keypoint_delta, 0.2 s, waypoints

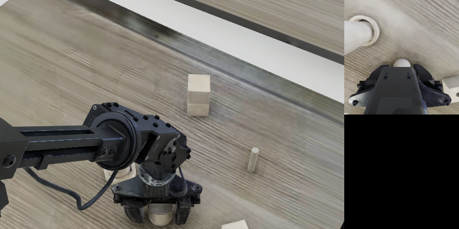R -15 573 290, 0 100 1, 100 0 -1, 39. Camera 592, 0 80 61, 100 0 0

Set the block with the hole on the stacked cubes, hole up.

R502480500494501502513500501
